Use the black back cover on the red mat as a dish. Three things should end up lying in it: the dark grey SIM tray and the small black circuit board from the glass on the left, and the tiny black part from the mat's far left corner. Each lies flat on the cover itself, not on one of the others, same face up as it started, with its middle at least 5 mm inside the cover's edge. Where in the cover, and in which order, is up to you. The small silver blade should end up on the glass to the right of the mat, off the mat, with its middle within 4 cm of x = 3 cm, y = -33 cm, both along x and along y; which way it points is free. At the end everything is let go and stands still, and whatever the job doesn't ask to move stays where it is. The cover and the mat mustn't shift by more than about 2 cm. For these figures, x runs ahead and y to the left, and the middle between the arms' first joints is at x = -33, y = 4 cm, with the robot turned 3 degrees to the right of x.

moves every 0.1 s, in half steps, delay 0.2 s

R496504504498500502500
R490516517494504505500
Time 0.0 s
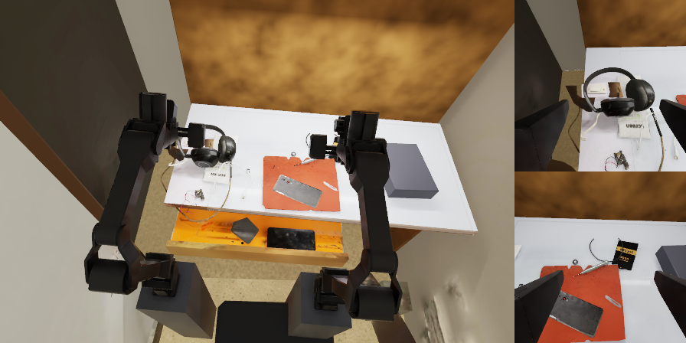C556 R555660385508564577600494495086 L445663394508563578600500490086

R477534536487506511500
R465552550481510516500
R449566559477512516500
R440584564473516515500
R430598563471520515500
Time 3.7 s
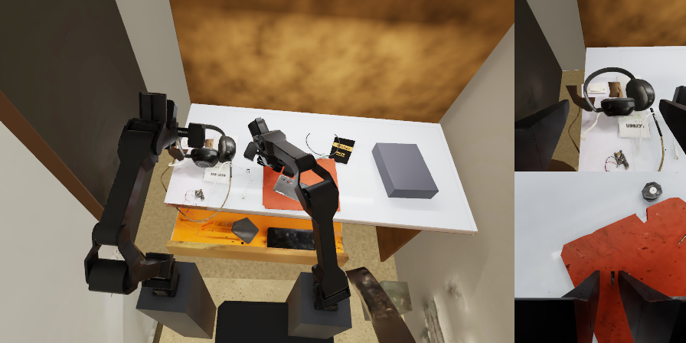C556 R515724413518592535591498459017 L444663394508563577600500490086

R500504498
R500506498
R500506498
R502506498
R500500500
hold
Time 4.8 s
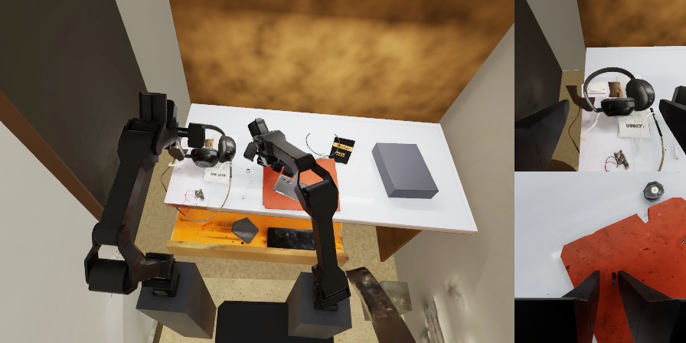C556 R515725413518592535591498459017 L444663394508563577600500490086

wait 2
R500500498
hold
R502494500
R502488500
R500470500
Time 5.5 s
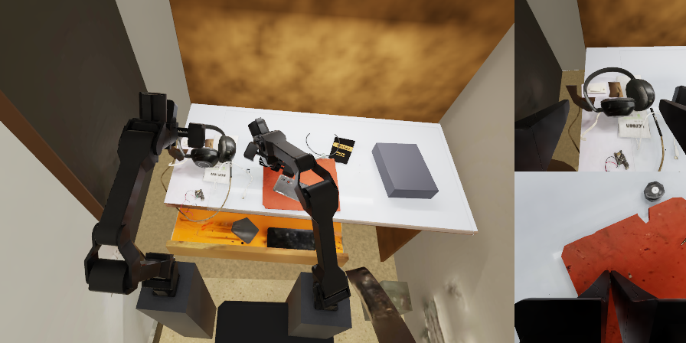C556 R515725413518592535591498459001 L444663394508563577600500490086

R498454500
R498464502
R498484502
R498496502
R498498502
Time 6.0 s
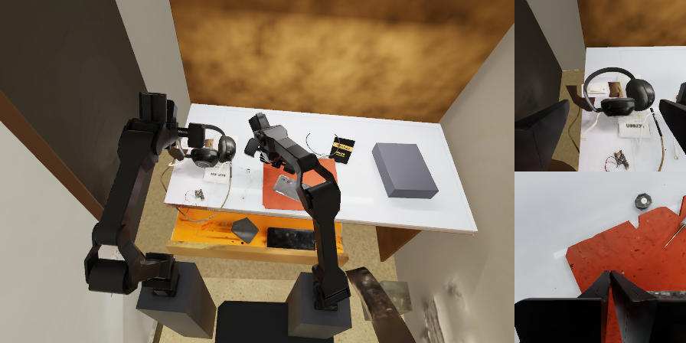C556 R515719413518592535591498459001 L444663394508563577600500490086

R498496502
R498496502
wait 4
R506498497500498500499
R521498490498494500499
R542498480496486500499
R557500466496478498499
R568500455496474498499
R573504445498470500499
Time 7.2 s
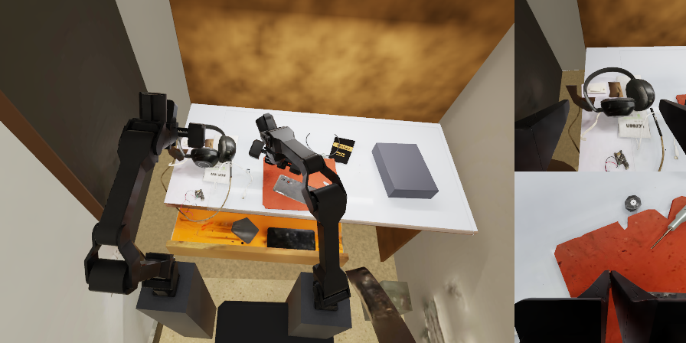C556 R520718410515593535594498465001 L444663394508563577600500490086

R572506435498468500499
R568510429500468500499
R559514426502468498499
R547516429504472498499
R538516438504476498499
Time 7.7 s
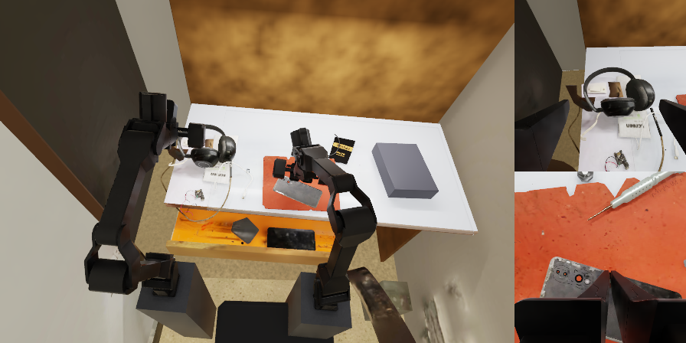C556 R537719393506593536599497490001 L444663394508563577600500490086

R526512453504482500499
R515508470502488500499
R505504489
hold
hold
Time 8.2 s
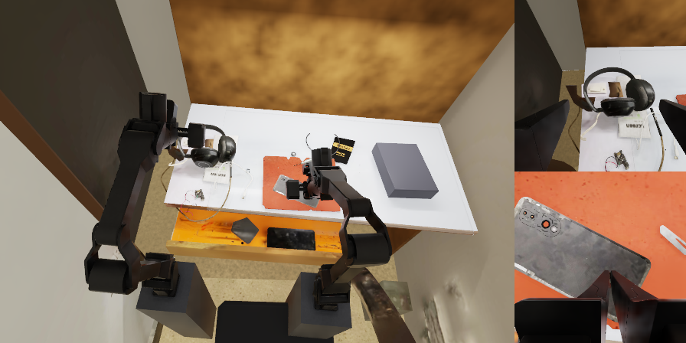C556 R545722380501592539600497507001 L444663394508563577600500490086

hold
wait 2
R502506500
R502512500
R500514500
R500510500
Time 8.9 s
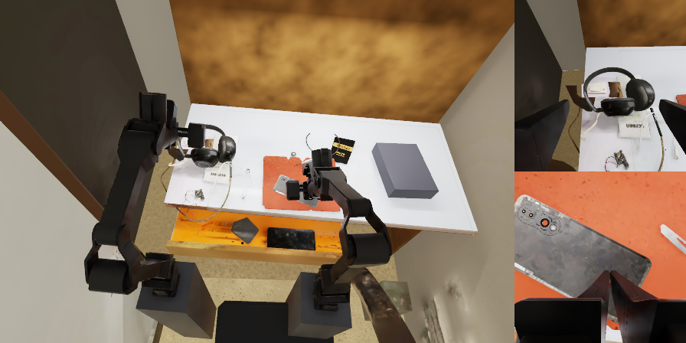C556 R545723380501592539600497507001 L444663394508563577600500490086

R500504500502500500516
R500502498500500500516
R500492500500500500514
R500486500
R500472500
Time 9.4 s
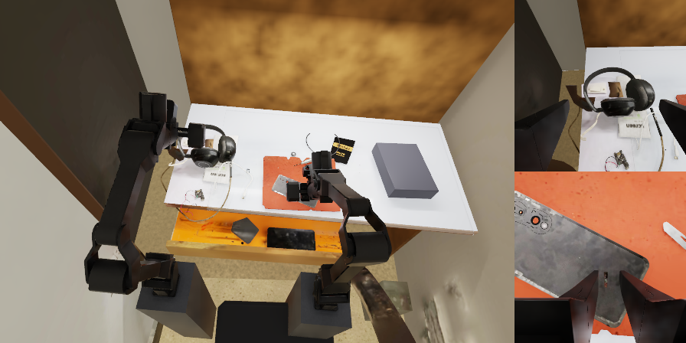C556 R545724380501592539600497507017 L444663394508563577600500490086

R500462502
R498474502
R500490500
hold
hold
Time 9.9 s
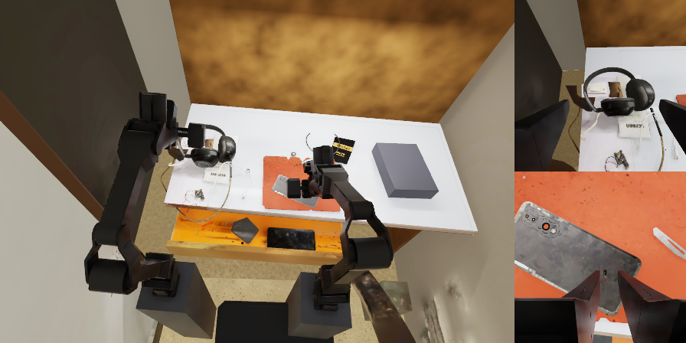C556 R545719380501592539600497507017 L444663394508563577600500490086

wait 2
R491500507500494500500
R474496523500480500500
R448492543500460500500
R421490558500442502500
R400492568500430502500
R384496567504424502500
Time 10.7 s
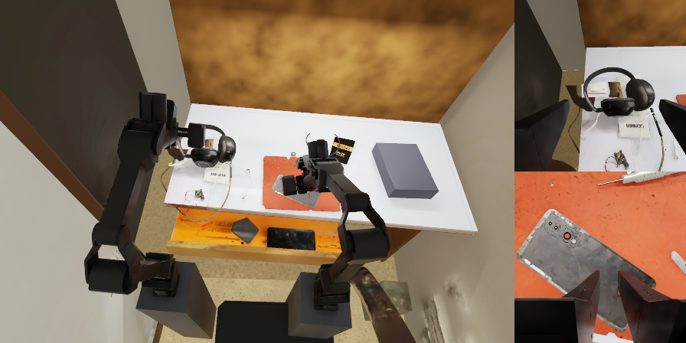C556 R537718385493592538597497525017 L444663394508563577600500490086

R375500562506420503500
R372506552509420505500
R379510542509426505500
R394512530509438505500
R418510520507452505500
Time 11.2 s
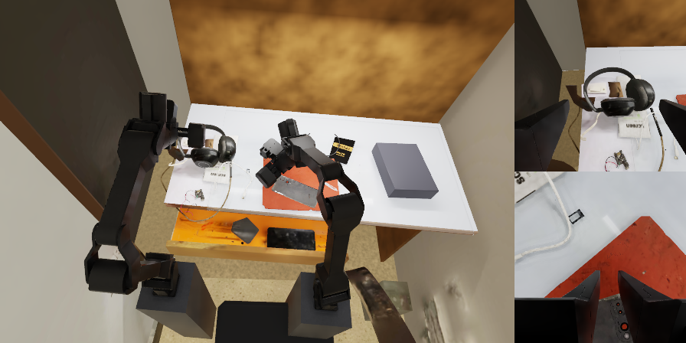C556 R510718396467590528560497580017 L444663394508563577600500490086

R451506511504472504500
R480502504502488502500
hold
hold
hold
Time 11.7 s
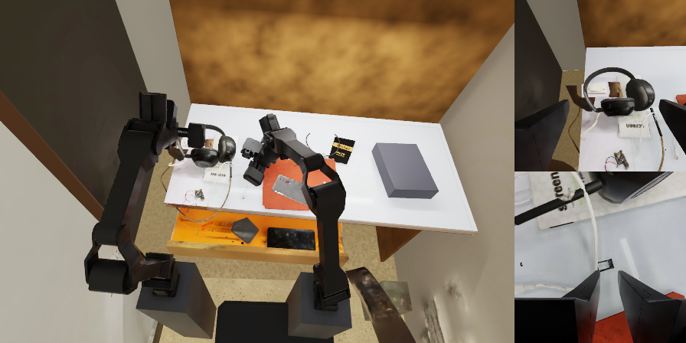C556 R496720398457588520535496594017 L444663394508563577600500490086

hold
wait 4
R498502504500502500483
R494502503500502500483
R492502505
R492506503
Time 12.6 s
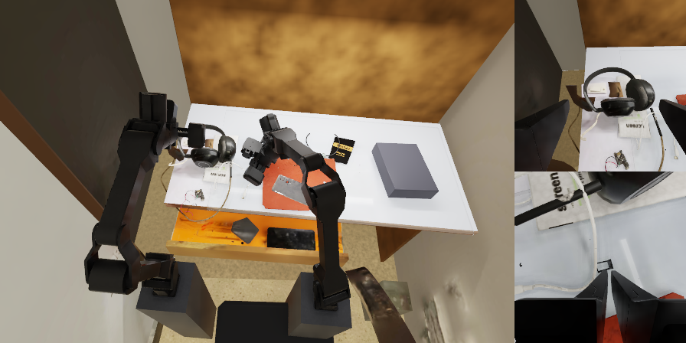C556 R496721398457588520535496594002 L444663394508563577600500490086

R496504502
R496502502
R494502505
R492504505
R492506505
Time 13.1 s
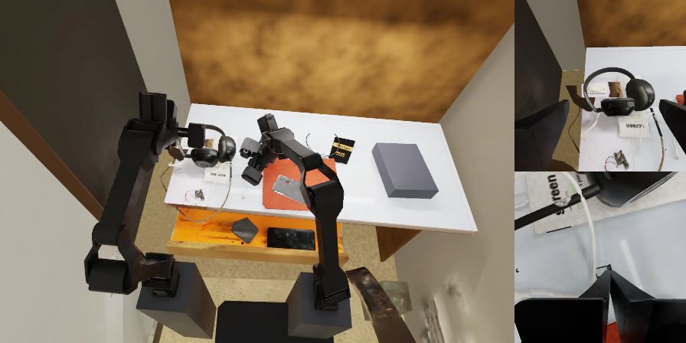C556 R495722399457588520535496594000 L444663394508563577600500490086

R496504502
R498504502
R500506500
R502510500
R502510500
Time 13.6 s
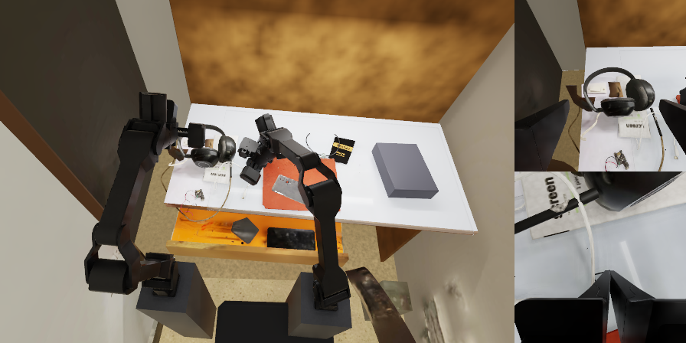C556 R494723400457588520535496594000 L444663394508563577600500490086

R500508500
R498508500
R496504500
R498504500
R498504502
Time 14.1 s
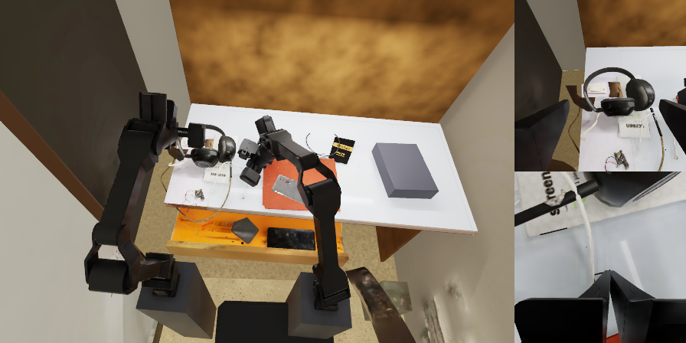C556 R494724400457588520535496594000 L444663394508563577600500490086

R500506500
R500506498
R502506500
R500504500
R500506498
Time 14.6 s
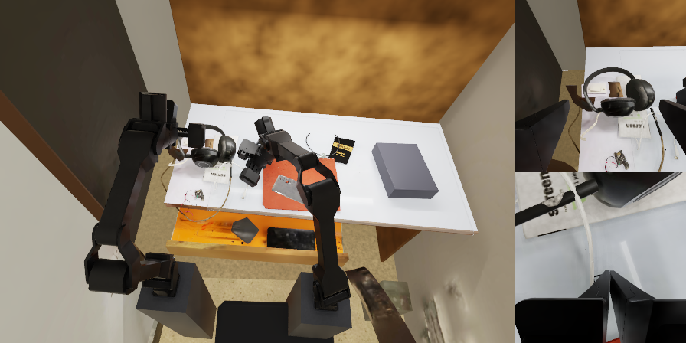C556 R493725400457588521535495594000 L444663394508563577600500490086

R502506500
R500500500
R500500500
hold
hold
hold
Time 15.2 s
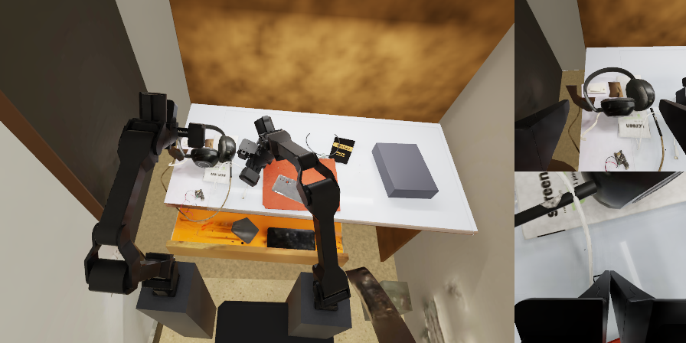C556 R493725401457588520535495594000 L444663394508563577600500490086

hold
R505502508502500500500
R508500517
R510502521
R510502519
R507502515
R507502513
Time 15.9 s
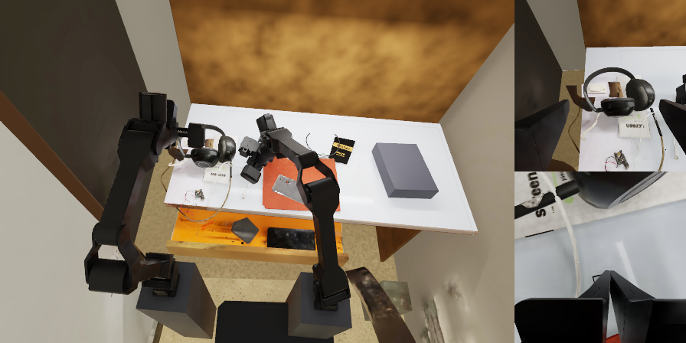C556 R494725404457587522535494593000 L444663394508563577600500490086

R507500513
R507502507
R504494502
R500486500
R500484498500488496528
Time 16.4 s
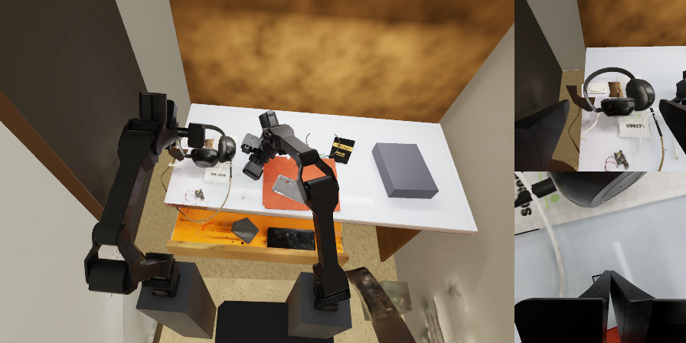C556 R496725407457588521535495593000 L444663394508563577600500490086

R500484496499478492528
R499486494499472490521
R499486494497472488500
R499486494497472490500
R499486494499472490500
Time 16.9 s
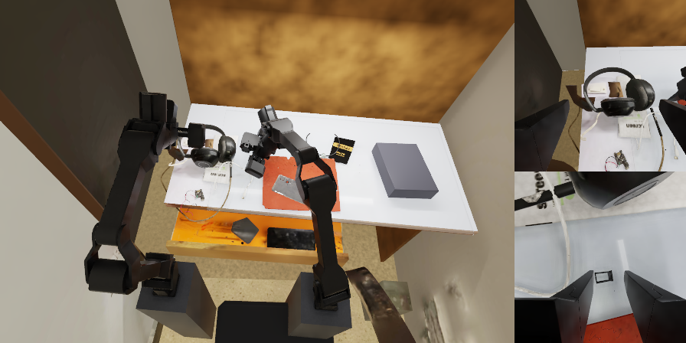C556 R497722405459590514521495598028 L444663394508563577600500490086

R500492496499484494500
hold
hold
hold
hold
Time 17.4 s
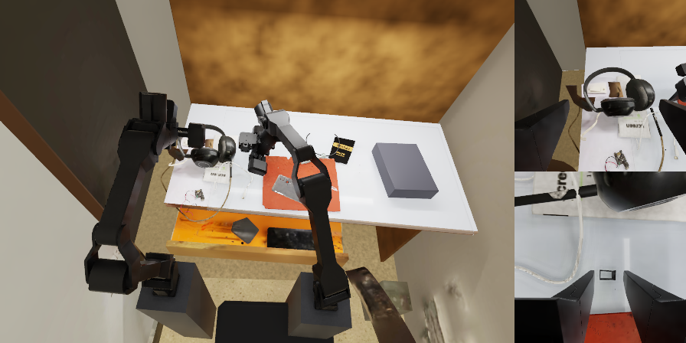C556 R497720404462592506505495600027 L444663394508563577600500490086

R498504502
R498508500
R498508500500502500500
R500508500
R500508500
R502510500500502500500
R502510500
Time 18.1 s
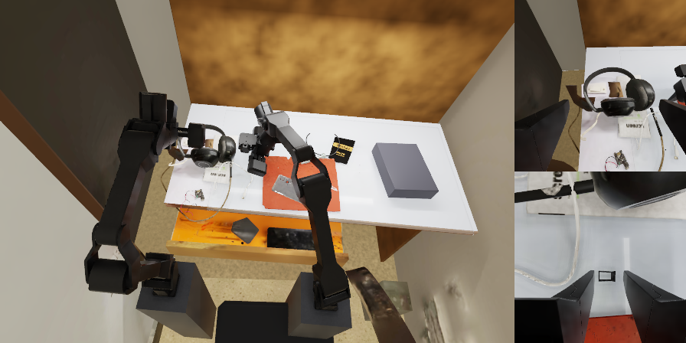C556 R497722404462592507507495600027 L444663394508563577600500490086

R500510500498502500500
R500508500
R500506502500502500500
R498508498
R500506500
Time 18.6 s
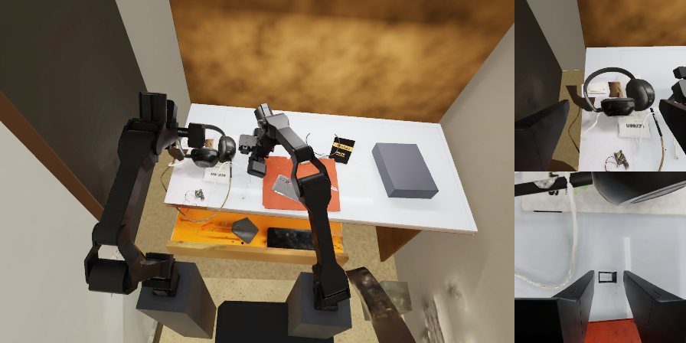C556 R497724404462592507508496600027 L444663394508563577600500490086

R502506500
R500504502
R500506500
R502506500
R500504500
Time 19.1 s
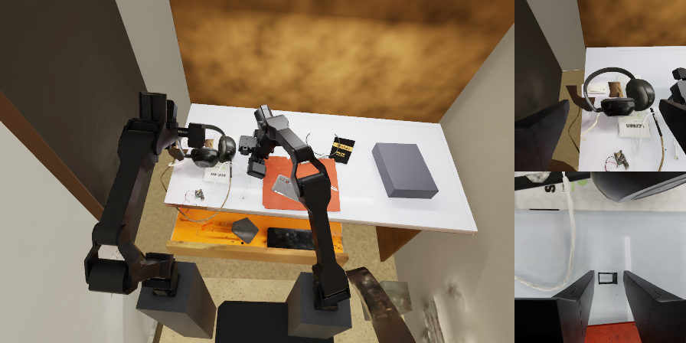C556 R497725405462592507509496600027 L444663394508563577600500490086

R500504498
R500500500
hold
hold
hold
